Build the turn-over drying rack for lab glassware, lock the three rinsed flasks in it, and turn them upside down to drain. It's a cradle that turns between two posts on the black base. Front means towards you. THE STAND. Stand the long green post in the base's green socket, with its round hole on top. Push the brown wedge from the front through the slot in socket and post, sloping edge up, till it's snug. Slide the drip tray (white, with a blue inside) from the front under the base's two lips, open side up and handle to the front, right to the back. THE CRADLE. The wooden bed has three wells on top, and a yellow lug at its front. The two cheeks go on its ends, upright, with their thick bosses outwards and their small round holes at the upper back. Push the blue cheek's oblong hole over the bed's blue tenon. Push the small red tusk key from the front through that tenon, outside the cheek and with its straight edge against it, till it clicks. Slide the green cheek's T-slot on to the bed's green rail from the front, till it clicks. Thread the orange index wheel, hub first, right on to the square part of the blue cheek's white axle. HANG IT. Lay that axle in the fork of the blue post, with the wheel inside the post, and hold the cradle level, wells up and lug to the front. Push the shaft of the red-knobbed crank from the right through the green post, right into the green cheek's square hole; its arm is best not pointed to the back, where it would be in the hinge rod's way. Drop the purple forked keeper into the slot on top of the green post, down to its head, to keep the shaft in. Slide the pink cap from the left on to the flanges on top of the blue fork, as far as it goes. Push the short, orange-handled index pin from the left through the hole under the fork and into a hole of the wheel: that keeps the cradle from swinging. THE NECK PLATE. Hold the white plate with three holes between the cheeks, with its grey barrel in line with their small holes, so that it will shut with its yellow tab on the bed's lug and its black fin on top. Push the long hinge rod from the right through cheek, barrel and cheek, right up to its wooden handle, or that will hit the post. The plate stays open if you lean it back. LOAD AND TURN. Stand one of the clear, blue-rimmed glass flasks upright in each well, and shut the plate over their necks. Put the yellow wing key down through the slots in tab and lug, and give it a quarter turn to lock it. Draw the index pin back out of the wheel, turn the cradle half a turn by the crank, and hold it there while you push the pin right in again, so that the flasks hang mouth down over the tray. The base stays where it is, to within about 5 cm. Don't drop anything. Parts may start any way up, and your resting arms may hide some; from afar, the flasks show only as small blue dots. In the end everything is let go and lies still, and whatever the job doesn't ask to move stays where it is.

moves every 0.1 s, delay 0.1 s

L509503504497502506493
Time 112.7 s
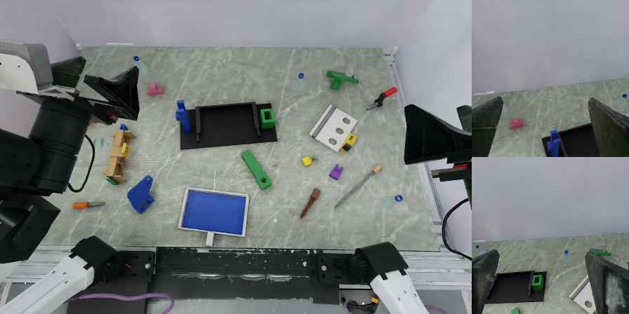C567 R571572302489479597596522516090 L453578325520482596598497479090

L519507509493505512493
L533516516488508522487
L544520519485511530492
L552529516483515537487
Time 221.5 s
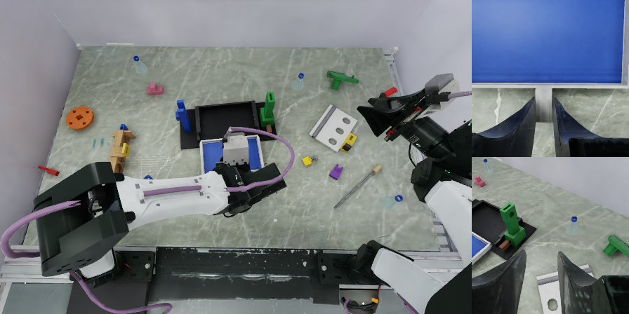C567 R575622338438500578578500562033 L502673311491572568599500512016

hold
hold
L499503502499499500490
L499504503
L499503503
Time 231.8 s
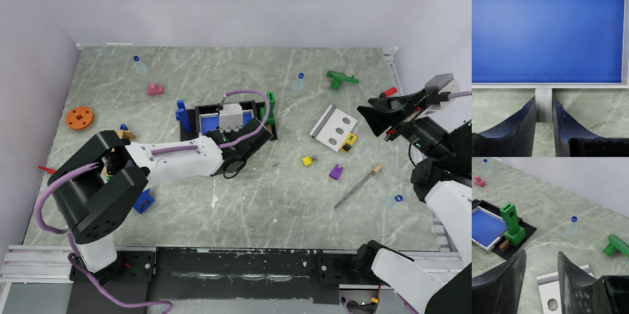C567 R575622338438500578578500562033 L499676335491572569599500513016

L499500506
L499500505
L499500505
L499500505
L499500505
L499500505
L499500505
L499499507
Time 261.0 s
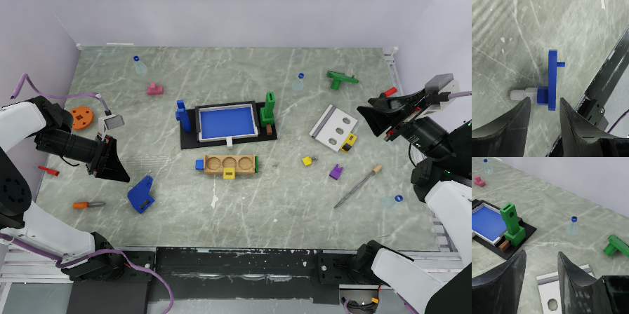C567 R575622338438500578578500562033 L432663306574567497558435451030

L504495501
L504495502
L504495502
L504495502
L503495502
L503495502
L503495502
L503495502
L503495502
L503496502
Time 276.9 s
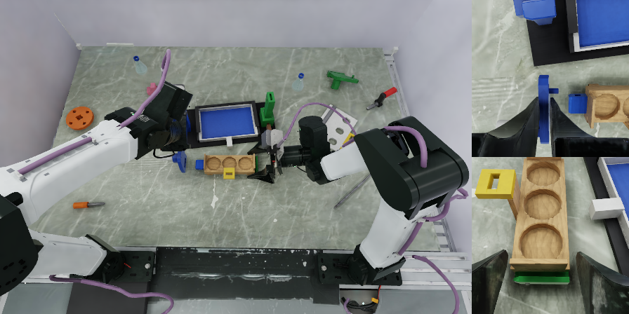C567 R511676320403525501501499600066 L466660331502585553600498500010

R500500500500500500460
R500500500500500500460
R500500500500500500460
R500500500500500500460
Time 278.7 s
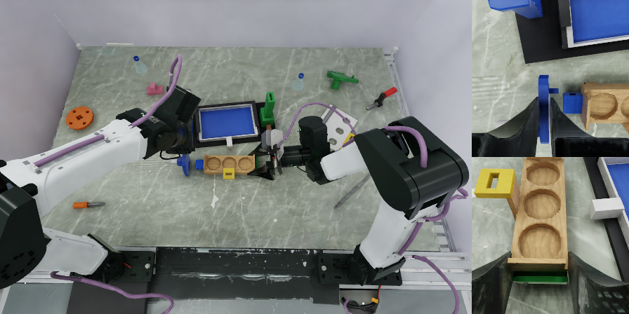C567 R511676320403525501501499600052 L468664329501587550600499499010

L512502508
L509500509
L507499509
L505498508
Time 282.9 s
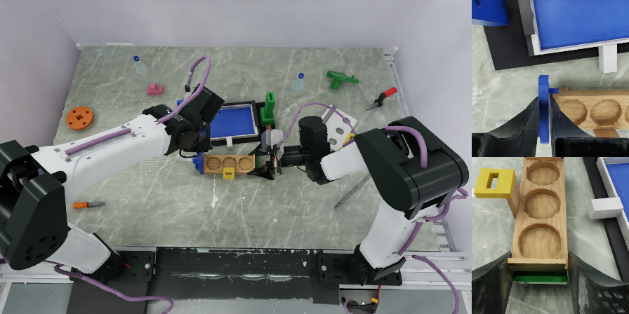C567 R511676320403525501501499600052 L479664331501586551600499499010

L505499500
L503499500
L503499500
L503499500
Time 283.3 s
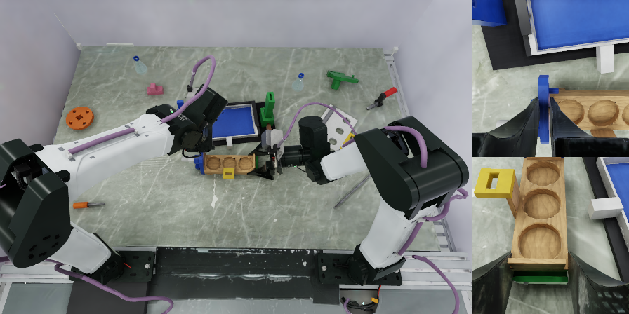C567 R511676320403525501501499600052 L480664331500586551600500499010

L503499500
L503499500
L503499500
L503499500
L503499500
L503499500
L503499500
L503499500
L503499500
L503499500
L503499500
L503499500
L502499501
L502499501
L502499501
L502499501
L502499501
L502499501
L502499501
L502499501
L502499501
L502499501
L502499501
L502499501
L502499501
L502499501
L501499501501500499540
L501499501501500499540
L500499501501500499540
L489504496499499504507
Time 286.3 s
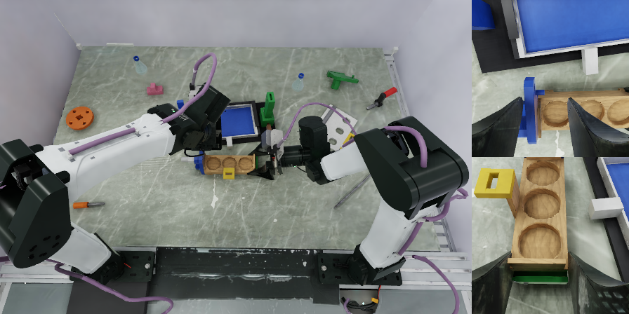C567 R511676320403525501501499600052 L484663332505585553600494499048

L483508494497499507500
L481508493497499508500
L481508493497499508500
L481508493497499508500
L481495493497499508500
L481483493497499508500
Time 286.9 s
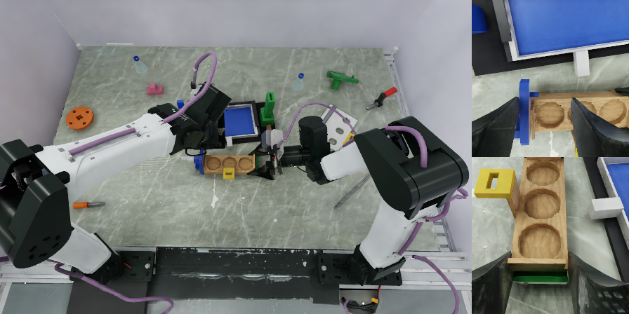C567 R511676320403525501501499600052 L485662333507584553600492499053

L481473493497499508500
L479468491497500508500
L464471491497496510500
L449475492497492511500
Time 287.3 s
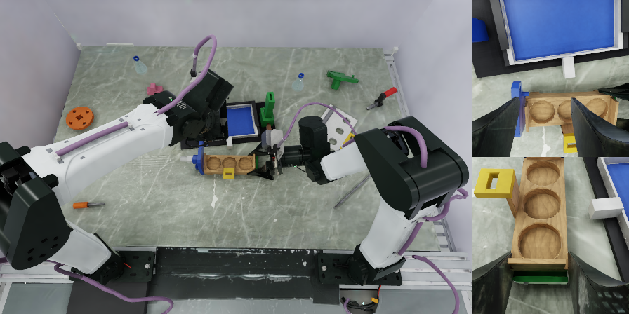C567 R511676320403525501501499600052 L488652335509583555599489500053

L425490496498484513494
L405502501499476515494
L389510501501471517491
L384517496501468518495
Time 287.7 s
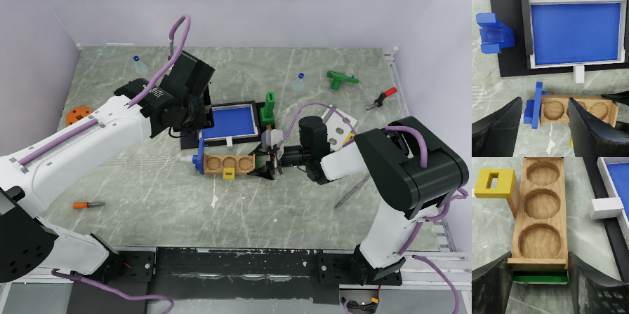C567 R511676320403525501501499600052 L476645339502581559599489512047

L386519491502468518493
L389516489504468517500
L391516483505468517493
L392516478505467518495
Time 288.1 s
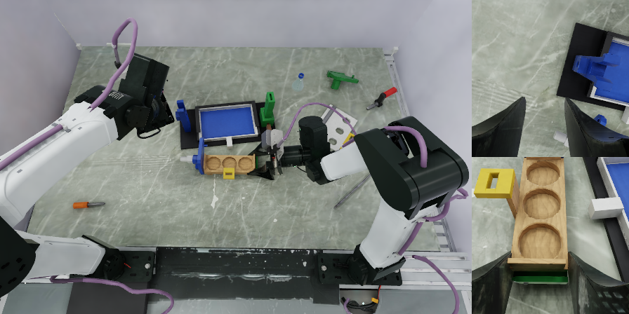C567 R511676320403525501501499600052 L449648341479577560591493540039

L396518470504467518500
L398519465503467518500
L402520456502467517500
L404520451502467517500
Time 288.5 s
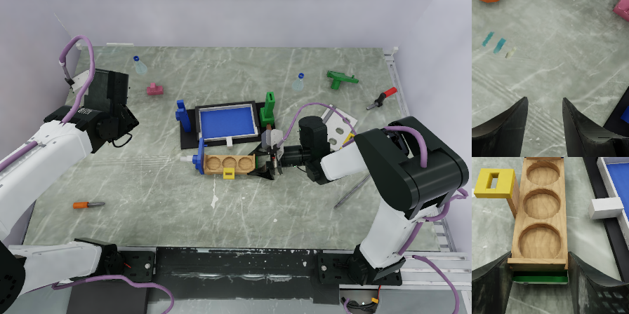C567 R511676320403525501501499600052 L423651338455569557575495566036

L410521443501467517500
L414522438500467517500
L423524435498469516500
L429524434497470516500
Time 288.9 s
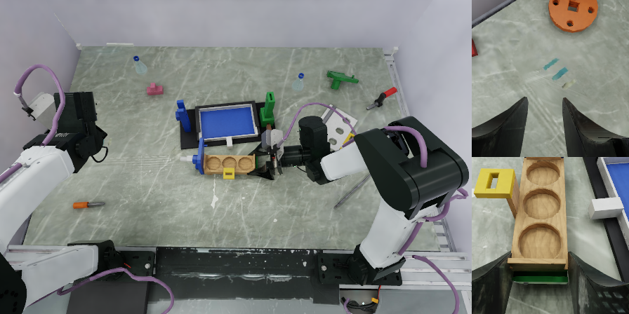C567 R511676320403525501501499600052 L399656329434560545553493585036

L440526438494474514500
L448527443492478513500
L458523459492484510500
L465522472492490508500
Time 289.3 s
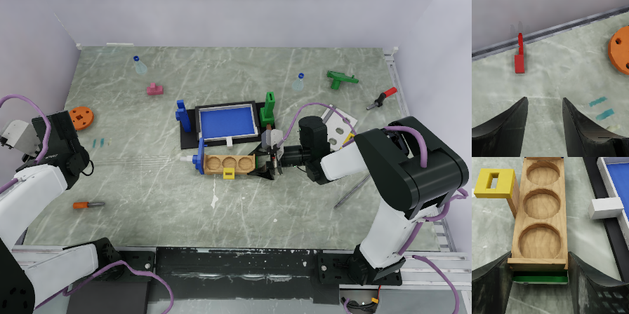C567 R511676320403525501501499600052 L383661319421553532532490594036

L475522478489494506500
L482524477487496505500
L490523473486497504500
L493522470485497503500
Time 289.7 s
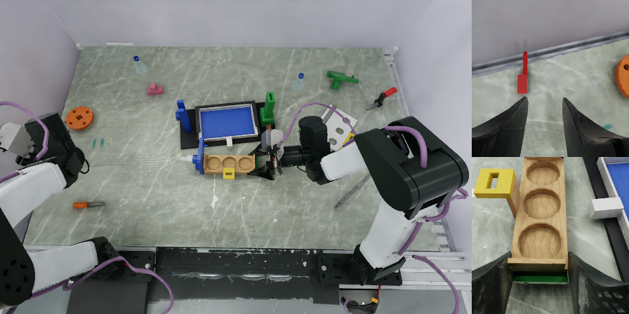C567 R511676320403525501501499600052 L376663321418548530528488595036

L494519467485496502500
L495519467484496502500
L495520466484496501500
L495520466484496501500
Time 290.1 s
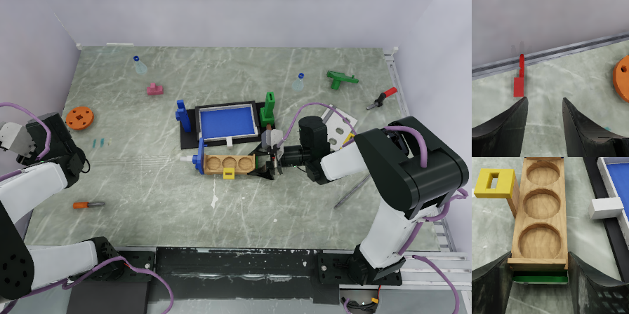C567 R511676320403525501501499600052 L376663321417547531528487595036

L495520465484496501500
L496520466484496501500
L496520466483496501500
L496520466483496501500
L496520466483496501500
L496520466484496501500
L496520466484496501500
L496519467485496501500
L497517470486496501500
L497516471486496501500
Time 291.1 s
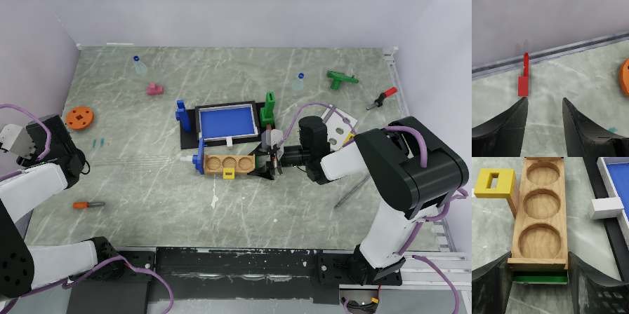C567 R511676320403525501501499600052 L376664320417548530528489595036

L497515471486496501500
L497515471487496501500
L497515472487496501500
L497515472487496501500
L497515472487496501500
L497515472487496501500
L497515472487496501500
L498514474488497501500
L499510482491498501500
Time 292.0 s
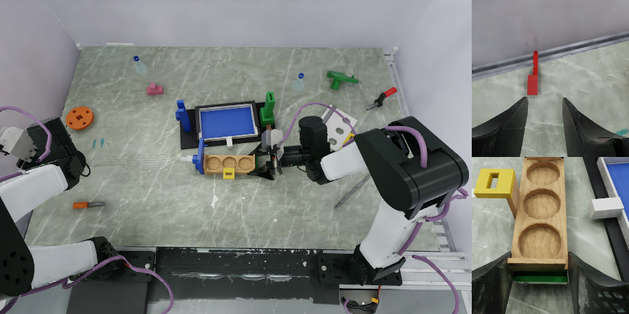C567 R511676320403525501501499600052 L375666316417549525526495596036

L499504490495499501500
L499501496
L500500497
L500500498
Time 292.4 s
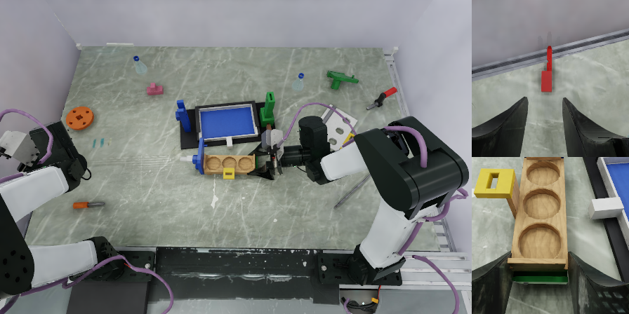C567 R511676320403525501501499600052 L375668314416549522525500597036

L500501498
L500501498
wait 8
L498504501
L495509502
L492514503500501499500
L491514506
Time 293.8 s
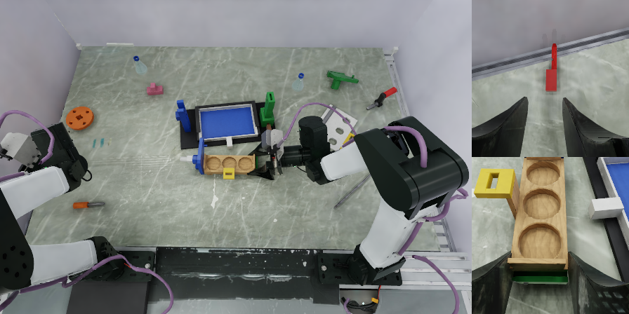C567 R511676320403525501501499600052 L374671312416550519524504597036

L493507509504502499500
L495505513506503499500
L495504514506503499500
L496506513505503499500
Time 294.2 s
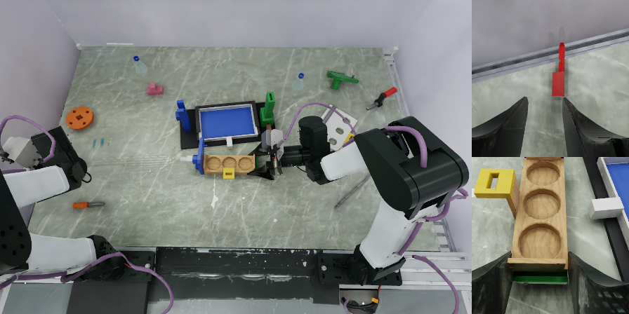C567 R511676320403525501501499600052 L372675311416551518523505597036

L497505512505503499500
L497503512505503499500
L496503512505503500500
L497502511505503500500
